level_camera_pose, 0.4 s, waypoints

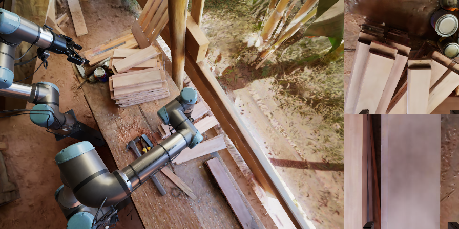R 67 982 305, -1 100 -1, -51 0 86, 81. L -425 698 528, 40 89 24, -50 0 87, 88. Camera 1100, 0 95 31, 100 0 0
R517746326499600499449500586081 L394675382540589524450500587088

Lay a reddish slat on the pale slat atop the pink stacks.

R517753327499600499449500586081
